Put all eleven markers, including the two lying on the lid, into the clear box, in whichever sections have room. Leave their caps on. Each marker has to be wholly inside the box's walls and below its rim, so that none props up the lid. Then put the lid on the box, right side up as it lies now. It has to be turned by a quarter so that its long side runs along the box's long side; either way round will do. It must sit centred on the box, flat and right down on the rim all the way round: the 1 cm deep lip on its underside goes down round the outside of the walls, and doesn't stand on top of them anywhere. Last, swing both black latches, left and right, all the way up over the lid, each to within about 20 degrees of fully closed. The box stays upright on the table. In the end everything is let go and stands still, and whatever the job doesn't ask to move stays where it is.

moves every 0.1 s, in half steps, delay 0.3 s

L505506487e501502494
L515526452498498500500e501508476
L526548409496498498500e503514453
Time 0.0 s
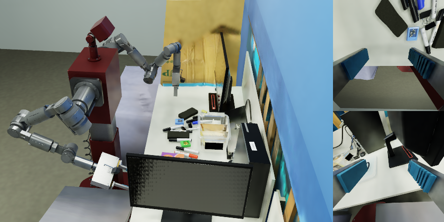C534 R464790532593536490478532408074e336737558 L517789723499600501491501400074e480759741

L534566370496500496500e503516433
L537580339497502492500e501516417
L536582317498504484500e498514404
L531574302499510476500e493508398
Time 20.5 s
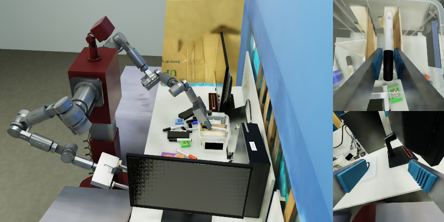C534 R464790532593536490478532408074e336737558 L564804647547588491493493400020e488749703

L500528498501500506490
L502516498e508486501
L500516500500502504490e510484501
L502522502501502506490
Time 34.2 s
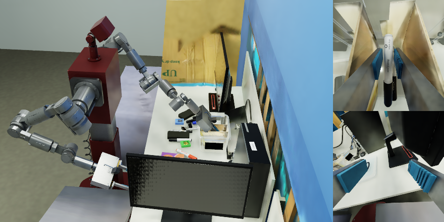C534 R464790532593536490478532408074e336737558 L575814649564577495492500400028e485753702

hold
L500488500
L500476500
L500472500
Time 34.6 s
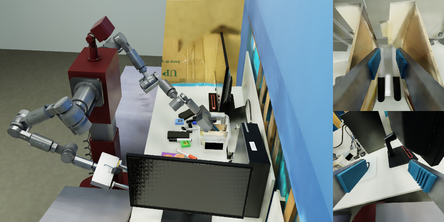C534 R464790532593536490478532408074e336737558 L575814649564577495492500400028e485752702

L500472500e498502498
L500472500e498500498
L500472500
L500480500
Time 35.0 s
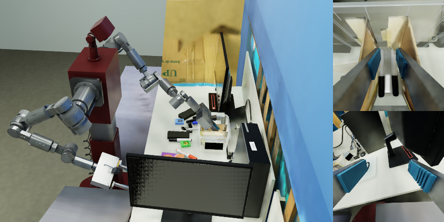C534 R464790532593536490478532408074e336737558 L576808649564577495492501400028e486752702

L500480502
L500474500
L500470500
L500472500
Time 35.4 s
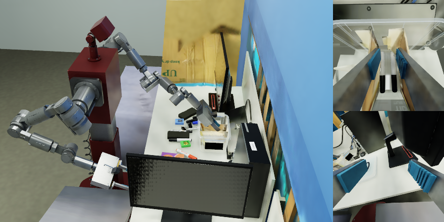C534 R464790532593536490478532408074e336737558 L575803648564577495491500400028e486751702

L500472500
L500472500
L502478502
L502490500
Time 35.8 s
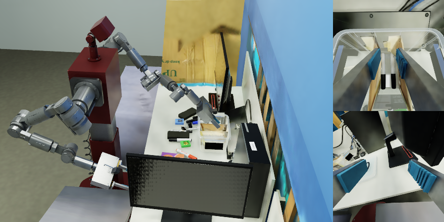C534 R464790532593536490478532408074e336737558 L575797648564577495491500400028e487749702

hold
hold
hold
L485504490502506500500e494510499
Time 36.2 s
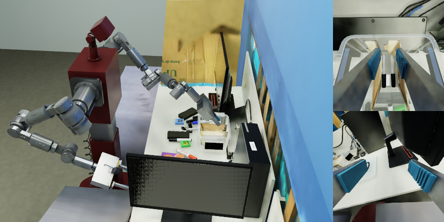C534 R464790532593536490478532408074e336737558 L576794648564576495491500400028e487749702

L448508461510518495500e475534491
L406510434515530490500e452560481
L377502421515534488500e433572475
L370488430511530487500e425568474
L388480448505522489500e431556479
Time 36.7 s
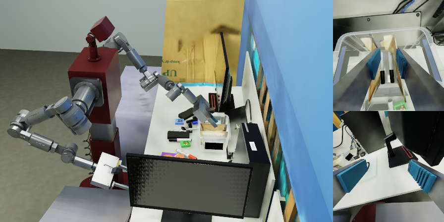C534 R464790532593536490478532408074e336737558 L565796641566574491479507402028e482755701

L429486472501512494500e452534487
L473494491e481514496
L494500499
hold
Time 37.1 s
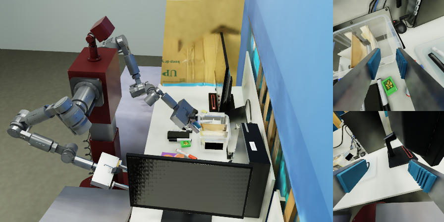C534 R464790532593536490478532408074e336737558 L543792629570570484464514408028e471765697

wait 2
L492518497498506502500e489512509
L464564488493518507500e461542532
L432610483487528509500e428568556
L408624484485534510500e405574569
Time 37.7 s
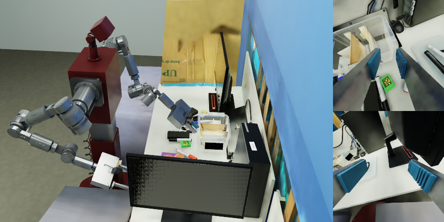C534 R464790532593536490478532408074e336737558 L541795628568570479460513409028e464771700

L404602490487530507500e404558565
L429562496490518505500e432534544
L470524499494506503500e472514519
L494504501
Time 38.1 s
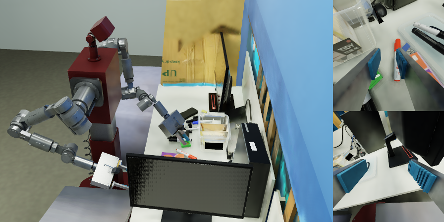C534 R464790532593536490478532408074e336737558 L523817625557571459440502420028e453780708

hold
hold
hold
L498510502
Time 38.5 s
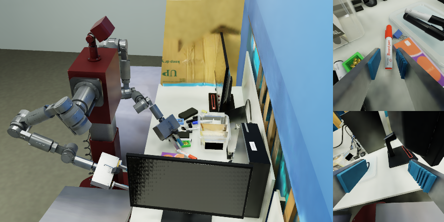C534 R464790532593536490478532408074e336737558 L521819625556571457439500421028e447783712

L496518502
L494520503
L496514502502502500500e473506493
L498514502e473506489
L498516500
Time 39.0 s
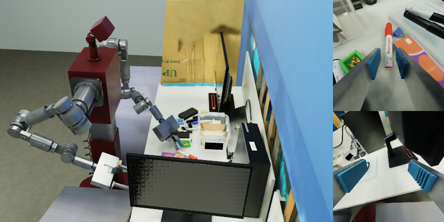C534 R464790532593536490478532408074e336737558 L520821625556570457439500421028e446783712

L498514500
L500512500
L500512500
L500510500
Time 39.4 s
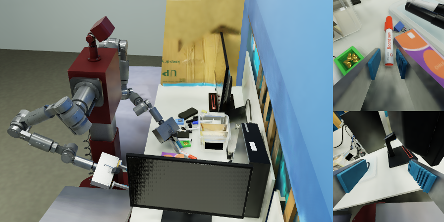C534 R464790532593536490478532408074e336737558 L520824626556571457438501421028e443784711

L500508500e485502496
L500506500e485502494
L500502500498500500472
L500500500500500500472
